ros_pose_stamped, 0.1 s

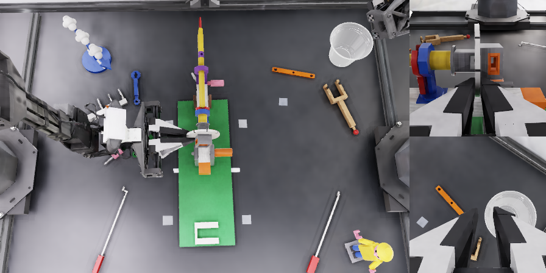R 237 -300 261, 53 37 -76, 58 -81 1, 14. L 52 31 91, 4 -100 1, -100 -4 0, 4. Camera -156 -7 800, 29 1 -96, -1 -100 -1
right_pose: {position: {x: 0.2372, y: -0.2999, z: 0.2609}, orientation: {x: -0.893, y: -0.290, z: -0.328, w: 0.103}}
right_gripper: {position: 0.0140}
left_pose: {position: {x: 0.0525, y: 0.0313, z: 0.0909}, orientation: {x: 0.506, y: -0.488, z: 0.514, w: 0.492}}
left_gripper: {position: 0.0038}

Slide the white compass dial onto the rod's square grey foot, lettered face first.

right_pose: {position: {x: 0.2371, y: -0.3000, z: 0.2607}, orientation: {x: -0.893, y: -0.290, z: -0.327, w: 0.103}}
right_gripper: {position: 0.0148}
left_pose: {position: {x: 0.0580, y: 0.0320, z: 0.0910}, orientation: {x: 0.503, y: -0.490, z: 0.511, w: 0.495}}
left_gripper: {position: 0.0000}
